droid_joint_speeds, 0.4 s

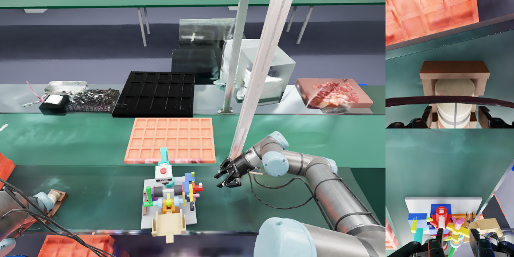R joints 79 -91 120 -94 -51 239, 388 -78 163, -20 68 -70, -97 -22 6, 41. L joints 145 -72 128 -160 -118 -297, 286 718 33, 51 -10 -85, 20 98 0, 68. Camera -59 10 974, 68 4 -73, 5 -100 0

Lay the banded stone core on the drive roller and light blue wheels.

[0.00, 0.00, 0.00, 0.00, 0.00, 0.00, 0.54, -0.01, 0.01, 0.00, -0.01, 0.00, -0.01, 0.27]
